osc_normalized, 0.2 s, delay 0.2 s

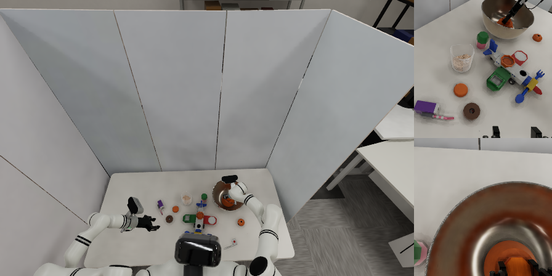R 488 -218 62, 33 3 -94, 12 -99 1, 36. L 292 215 193, 21 -55 -81, -82 -55 16, 47. Camera -84 -34 1295, 66 -4 -75, -4 -100 1

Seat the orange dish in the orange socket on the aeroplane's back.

[-0.001, 0.003, 0.139, 0.000, 0.000, 0.000, 0.37, -0.004, -0.100, 0.005, -0.235, 0.176, 0.116, 0.39]
